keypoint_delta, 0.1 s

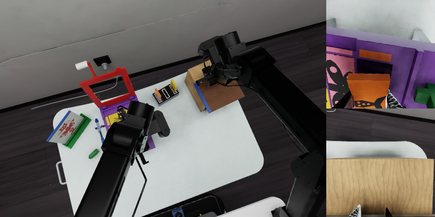R 176 673 282, -14 95 29, 90 0 43, 24. L -89 668 71, -12 98 16, 40 20 -89, 34. Camera 807, 1 97 23, 100 -1 0

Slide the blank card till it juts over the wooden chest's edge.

R517478474491493508479494511 L500500500495498510505502489
